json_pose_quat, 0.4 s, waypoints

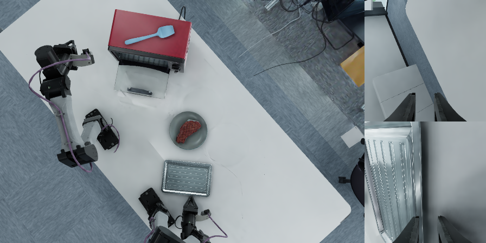R 151 -288 17, 50 55 -67, -45 -50 -74, 15. L 149 511 309, 50 64 -58, -38 -44 -81, 15. Camera 286 -36 1358, 3 6 -100, 81 -58 0
{"right": {"position": [0.151, -0.288, 0.017], "rotation": [0.378, -0.853, 0.327, -0.149], "gripper": 0.015}, "left": {"position": [0.149, 0.511, 0.309], "rotation": [0.434, -0.837, 0.302, -0.144], "gripper": 0.015}}

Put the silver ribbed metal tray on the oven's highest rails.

{"right": {"position": [0.164, -0.271, 0.016], "rotation": [0.362, -0.860, 0.331, -0.136]}, "left": {"rotation": [0.434, -0.836, 0.302, -0.144]}}
